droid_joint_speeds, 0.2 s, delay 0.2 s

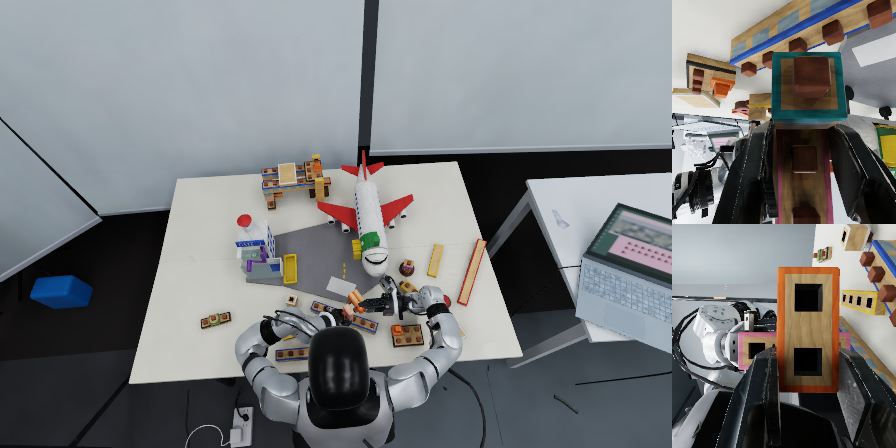R joints -46 -55 34 29 96 76 59, 249 -79 128, 3 100 -1, 2 -1 -100, 32. L joints -60 42 -37 -34 73 -69 -42, 224 -29 117, 34 -62 -71, 88 48 0, 31. Camera -83 6 1153, 52 -3 -85, -9 -100 -2

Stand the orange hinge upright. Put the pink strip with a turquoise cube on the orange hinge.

[0.04, 0.00, -0.02, -0.06, 0.10, -0.02, -0.11, 0.77, 0.00, 0.00, 0.00, 0.00, 0.00, 0.00, 0.00, 0.77]
